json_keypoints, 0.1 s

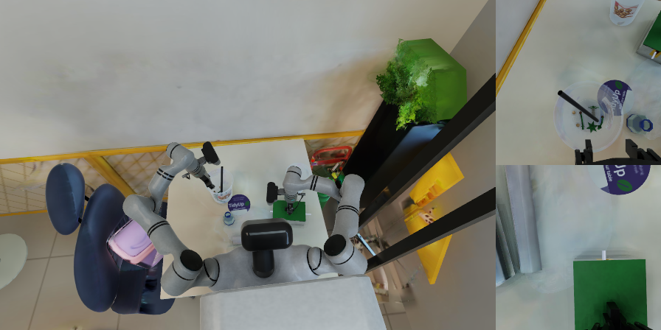R 309 -173 83, -1 -7 -100, 98 -17 1, 12. L 412 186 248, 17 -18 -97, -93 -37 -9, 51. Camera -148 41 1277, 52 -3 -85, -9 -100 -2
{"right": {"points": [309.8, -164.5, 202.5, 293.3, -170.1, 82.7, 324.7, -175.7, 82.9]}, "left": {"points": [392.2, 207.4, 364.6, 379.2, 172.7, 245.1, 445.0, 198.7, 251.5]}}

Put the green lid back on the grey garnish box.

{"right": {"points": [309.4, -164.8, 198.7, 298.4, -171.6, 79.0, 318.1, -175.1, 79.1]}, "left": {"points": [392.2, 207.5, 364.6, 378.9, 172.5, 245.0, 445.3, 198.8, 251.5]}}
